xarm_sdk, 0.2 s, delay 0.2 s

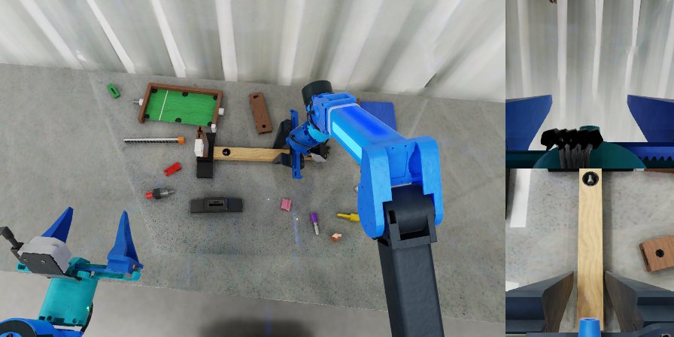R 481 -45 16, -2 53 -85, 100 2 -1, 37. L 246 236 276, 99 -5 -9, 4 100 -5, 84. Camera 138 -2 750, 38 2 -92, 4 -100 0
right.set_servo_cartesian([481.1, -45.1, 16.4, -179.2, -32.3, 90.5])
right.set_gripper_position(379)
left.set_servo_cartesian([245.7, 236.1, 276.1, -150.4, 84.0, -153.0])
left.set_gripper_position(850)

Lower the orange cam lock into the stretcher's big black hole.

right.set_servo_cartesian([475.5, -64.2, 54.0, -184.0, -31.4, 97.1])
right.set_gripper_position(378)
left.set_servo_cartesian([245.7, 236.1, 276.1, -150.4, 84.0, -152.9])
